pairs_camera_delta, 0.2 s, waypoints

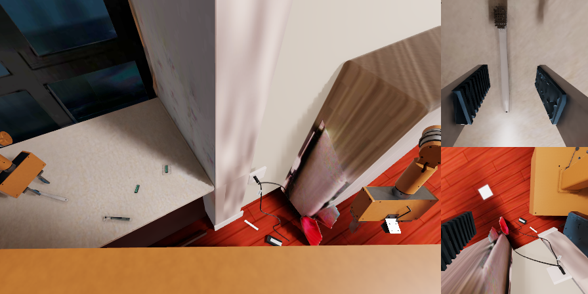R 433 233 608, 0 77 64, -100 1 -1, 88. L -775 173 906, 2 59 80, 25 -78 57, 46. Base. Camera 885, -1 -59 -81

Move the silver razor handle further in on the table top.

R: position x=+0 y=+0 z=+0 rotation rx=+0.0 ry=+0.0 rz=+0.0 | L: position x=-11 y=-17 z=-12 rotation rx=+0.2 ry=-0.4 rz=+0.3 grip=-1 | base forward=+0 left=+0 turn_left=+0.0
